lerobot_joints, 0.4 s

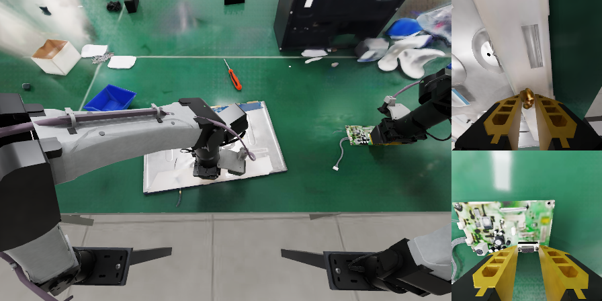R joints -22 116 79 -50 -1 -21, 356 -488 17, 7 1 -100, -1 -100 -1, 30. L joints -50 120 87 -58 0 43, 249 55 23, -1 2 -100, -100 5 1, 17. Camera 58 6 541, 44 1 -90, 2 -100 0
{"right_j1.pos": -22.0, "right_j2.pos": 116.5, "right_j3.pos": 79.1, "right_j4.pos": -49.6, "right_j5.pos": -1.4, "right_j6.pos": -21.3, "right_grip.pos": 32, "left_j1.pos": -50.3, "left_j2.pos": 120.3, "left_j3.pos": 86.8, "left_j4.pos": -57.7, "left_j5.pos": 0.3, "left_j6.pos": 42.9, "left_grip.pos": 18}

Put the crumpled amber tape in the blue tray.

{"right_j1.pos": -22.0, "right_j2.pos": 115.3, "right_j3.pos": 80.8, "right_j4.pos": -52.0, "right_j5.pos": -1.4, "right_j6.pos": -20.9, "right_grip.pos": 0, "left_j1.pos": -50.1, "left_j2.pos": 119.2, "left_j3.pos": 88.5, "left_j4.pos": -59.9, "left_j5.pos": 0.5, "left_j6.pos": 43.1, "left_grip.pos": 15}
